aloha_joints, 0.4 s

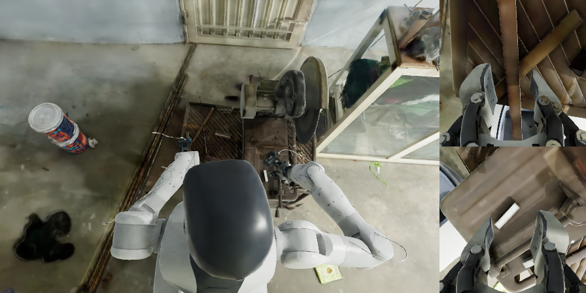R joints -104 -16 79 -119 -32 -21 44, 347 -242 149, 34 48 -81, 82 -57 0, 45. L joints 81 -77 -56 -89 71 40 -72, 400 165 21, 29 6 -96, 18 -98 0, 41. Camera -25 8 1343, 37 0 -93, 6 -100 2
[1.414, -1.352, -0.985, -1.546, 1.231, 0.698, -1.251, 0.33, -1.819, -0.273, 1.384, -2.085, -0.566, -0.367, 0.766, 0.36]

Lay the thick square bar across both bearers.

[1.422, -1.356, -0.994, -1.548, 1.232, 0.693, -1.254, 0.31, -1.819, -0.273, 1.384, -2.085, -0.566, -0.367, 0.766, 0.37]
